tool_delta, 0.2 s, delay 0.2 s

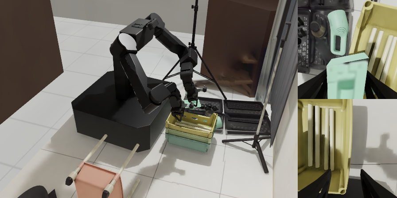R 202 1138 1455, 28 96 -7, -32 3 -95, 50. L 325 1158 1645, 38 92 -5, -15 1 -99, 57. Base. Camera 1403, 0 56 83, 100 0 0

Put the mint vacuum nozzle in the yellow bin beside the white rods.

R516545491501510497507 L495545498495499510459 B500500500
